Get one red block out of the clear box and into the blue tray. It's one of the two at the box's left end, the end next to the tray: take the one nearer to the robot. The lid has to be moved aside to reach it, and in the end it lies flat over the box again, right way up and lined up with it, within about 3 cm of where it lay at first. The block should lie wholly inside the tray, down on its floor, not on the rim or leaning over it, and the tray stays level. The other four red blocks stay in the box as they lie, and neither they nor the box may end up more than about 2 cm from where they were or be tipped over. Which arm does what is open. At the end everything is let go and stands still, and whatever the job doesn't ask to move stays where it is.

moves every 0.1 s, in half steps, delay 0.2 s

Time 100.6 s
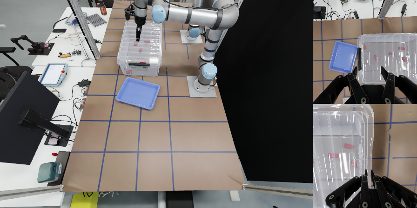C561 R476708612500600500503500600014 L473662480483599503504498600069

R506500658
R506500670
R506500678 L502510508500498498500
R508500680 L502520518500494498500
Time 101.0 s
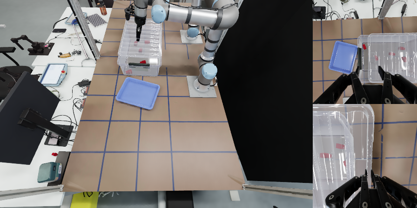C561 R476708630500600500503500600015 L473662480483599503504498600063

R506500682 L507548544500486492500
R506502684 L509574568500480488500
R506502676 L513602596500472484500
R506502670 L516624616500466482500
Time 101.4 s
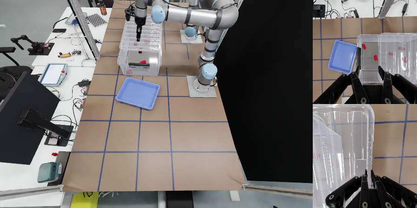C561 R477708651500600500503500600015 L473665483485599502500498600063

R506502650 L518644622500464480500
R506502630 L518658624500464480500
R505502600 L517672610500468482500
R503502574 L515682598500472484500
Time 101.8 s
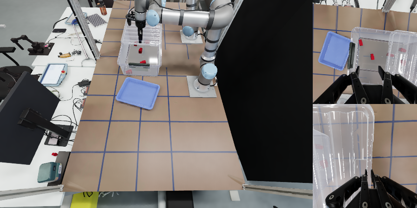C561 R478708669500600500503500600015 L474678494491600501488498599063

R503502548 L513690576500478488500
R500502528 L511696558500484490500
R500502516 L509700538500490494500
R500502508 L506700522500494496500
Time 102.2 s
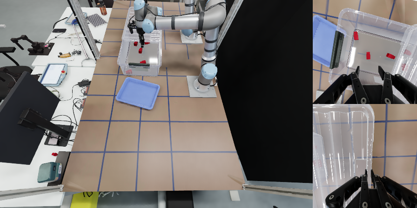C561 R478708679500600500503500600015 L476699506498600500476499597063

R500502504 L504684512
L504668506
L504632504
L504602502
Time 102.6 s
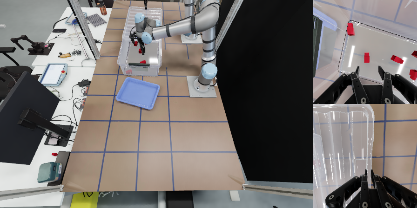C561 R478708681500600500503500600015 L476725509500600500473500596063

L502566502
L502540502
L502522502
L502510502
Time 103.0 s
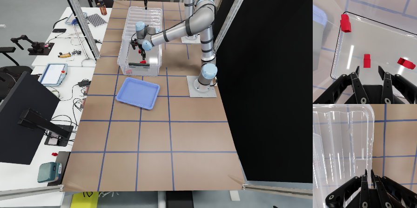C561 R478708681500600500503500600015 L477736510500600500473500596063

L502506500
hold
hold
hold
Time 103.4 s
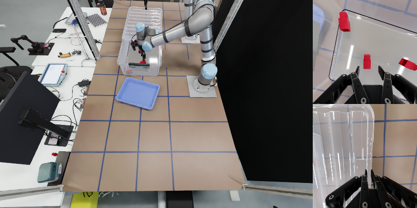C561 R478708680500600500503500600015 L477738510500600500473500596063

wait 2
L500508500
L500518500
L500540498500502500500
L502560496
L502568496
L502570496500504500500
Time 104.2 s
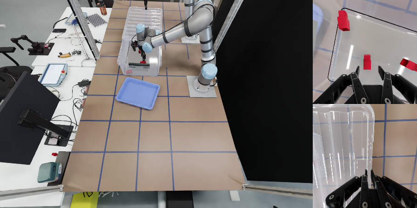C561 R478708680500600500503500600014 L477740510500600500473500596063

L502560498
L500550498
L500534500
L500522500
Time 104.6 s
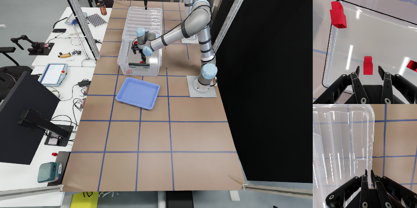C561 R478708680500600500503500600014 L477749509500600500475500597063

L500512500
L500506500
hold
hold
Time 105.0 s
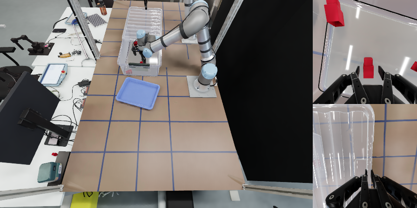C561 R478708680500600500503500600014 L477751509500600500475500597063

hold
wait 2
L500498500500500500460
L500498500500500500460
L500498500500500500460
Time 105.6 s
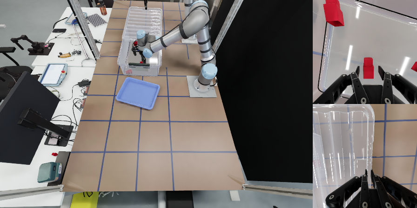C561 R478708680500600500503500600014 L477752509500600500475500597063

hold
L500498500500500500460
L500498500500500500461
L498498500500500500468
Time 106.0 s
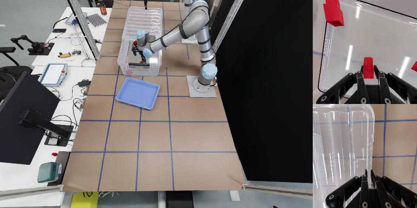C561 R478708680500600500503500600014 L477752509500600500475500597031

L498498500500500500468
L498486500500500502468
L498474500
L498448500
L498426500
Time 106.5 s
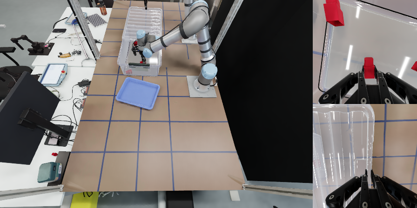C561 R478708680500600500503500600014 L477751509500600500475500597031

L498424500
L498430500
L498450500
L500470500
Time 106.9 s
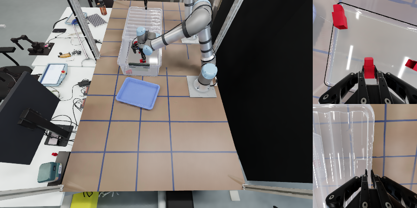C561 R478708680500600500503500600014 L477743509500600500475500597031

L500484500
L500492500
L498496500
hold
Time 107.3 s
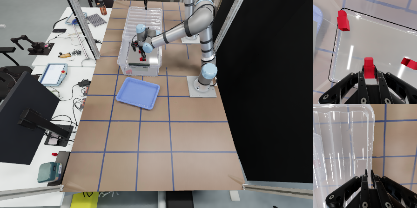C561 R478708680500600500503500600014 L477739509500600500475500597031

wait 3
L500486500
L500472500
L500430500
L500392500
L500350500
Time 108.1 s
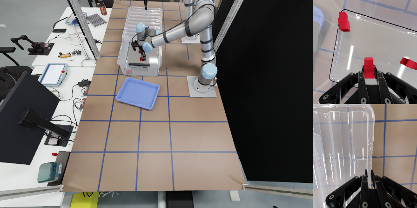C561 R478708680500600500503500600014 L477737509500600500475500597031

L500318500
L500302482
L500292464
L499316418
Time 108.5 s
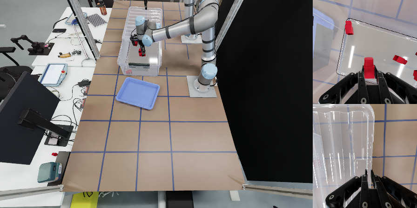C561 R478708680500600500503500600015 L477719509500600500475500597031

L496340376
L494388336
L491426308
R500500490 L491458290
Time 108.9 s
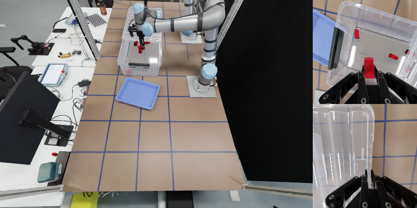C561 R478708680500600500503500600015 L476699501500600500475500597031

R500500482 L491480282
R499500454 L491494278
R497498430 L491498276
R497496400 L491506276
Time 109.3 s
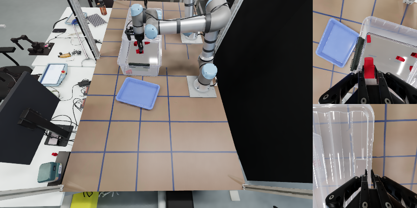C561 R478708679500600500503500600015 L474692474499600500475500597031

R496496376 L493512276
R496496360 L493536282
R496496350 L491556290
R496496344 L494594316
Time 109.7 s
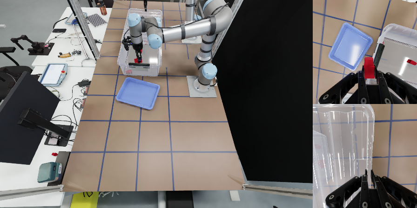C561 R478708667500600500503500600015 L473692447500600500475500597031

R496496342 L494626340
R496496340 L496658382
R496496340 L499680418
R496496340 L501694450
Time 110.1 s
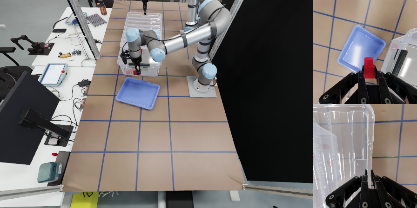C561 R477708651500600500503500600015 L472701428499600500475500597031

R496496340 L502702472
R496498344 L504698486
R496498348 L504692494
R498504368 L504664498
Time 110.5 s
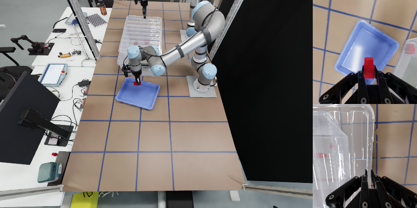C561 R476708630500600500503500600015 L471726419499600500475500597031

R499510388 L504638500
R497516422 L504606500
R497522448 L504580500
R498518470 L504554500
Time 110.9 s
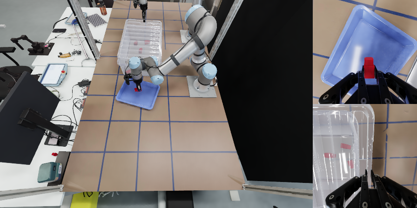C561 R476709614500600500503500600015 L471745419499600500475500597031

R500514484 L504534500
R500508492 L504520502
R500504496 L504512502
L504506500
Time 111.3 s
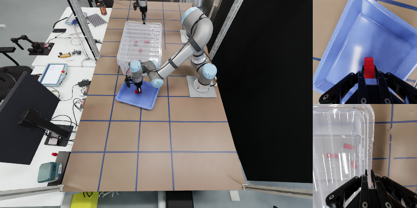C561 R476711611500600500503500600015 L472750419499600500475500597031

L502504500
hold
hold
hold
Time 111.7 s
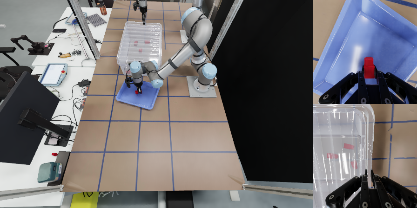C561 R476711611500600500503500600014 L472751419500600500475500597031

R502500500500500500536 L502500500500500498532
R502500500500500500536 L502500500500500498532
R502500500500500500536 L502498500500500498532
R500498500500500500536 L500496500500500500532
R500484500500500500526 L500486500500500500530
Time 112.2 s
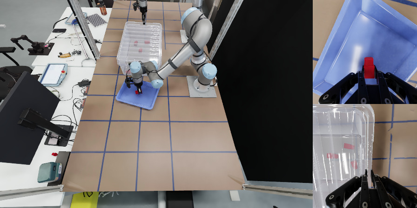C561 R476711611500600500503500600023 L472752419500600500475500597033

R500472500500500500511 L498476500500500500514
R500434500 L498442502
R498402500 L498410500
R498382502 L498378500
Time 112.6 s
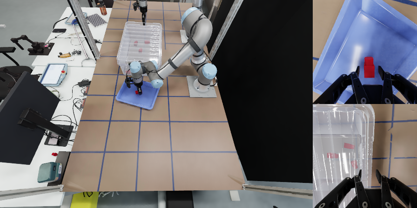C561 R476709611501600500503500600050 L472750419500600500475500597063

R498372502 L498356500
R500390502 L500356500
R500408502 L500364502
R500438502 L500390502
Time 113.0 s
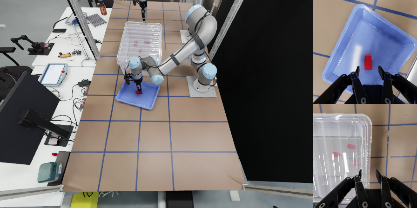C561 R476696611501600500503500600050 L472736419501600500475500597063

R500460502 L500414502
R500478502 L500442502
R500486502 L500464500
R498492502 L500478500
